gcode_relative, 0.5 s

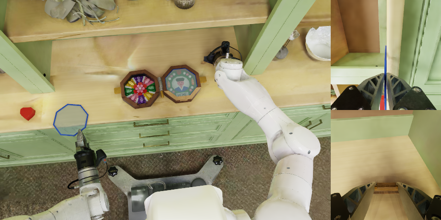R 689 -272 215, 70 -15 -70, -20 -98 0, 40. L 407 353 197, 98 18 0, 0 1 -100, 3. Camera 89 35 1233, 34 -4 -94, -11 -99 0

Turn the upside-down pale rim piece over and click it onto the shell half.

T1 G91 G1 X-24.3 Y33.2 Z52.1 A3.0 B1.3 C0.3 S0.0
T2 G91 G1 X1.4 Y-51.0 Z44.3 A-0.1 B0.3 C-6.0 S0.0
